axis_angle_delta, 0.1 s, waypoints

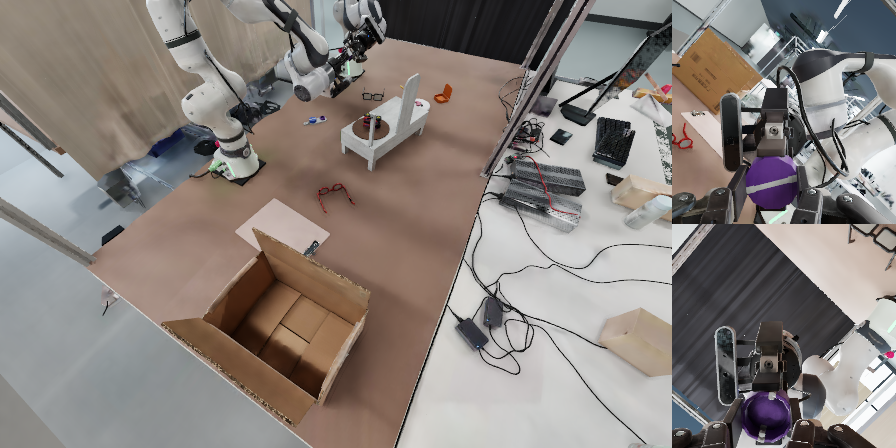R 246 1 350, -2 100 0, -71 -1 -70, 40. L 245 16 350, 2 -100 0, -70 -2 71, 40. Camera 853 -1111 864, -31 50 -81, 86 51 -2

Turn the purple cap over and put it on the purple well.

right position: -0.1 0.0 0.0; rotation: -0.34 -0.75 0.57 0.7; gripper: 6.2
left position: 0.0 0.0 0.0; rotation: -0.01 -0.67 -0.74 0.5; gripper: 0.0
